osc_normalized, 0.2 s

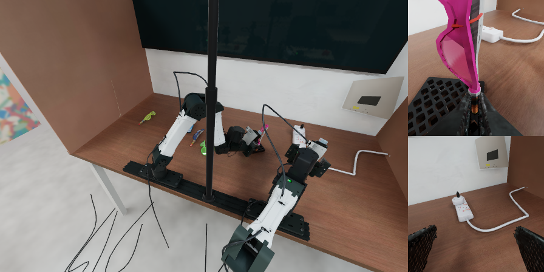R 232 -331 178, 94 -33 -11, -34 -93 -12, 91. L 350 -125 46, 66 -67 -34, -73 -69 -4, 10. Camera -390 -125 675, 72 29 -63, 38 -93 0

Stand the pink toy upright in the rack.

[0.000, 0.000, 0.000, 0.000, 0.000, 0.000, -1.00, -0.004, 0.005, -0.008, -0.042, -0.018, 0.004, 1.00]
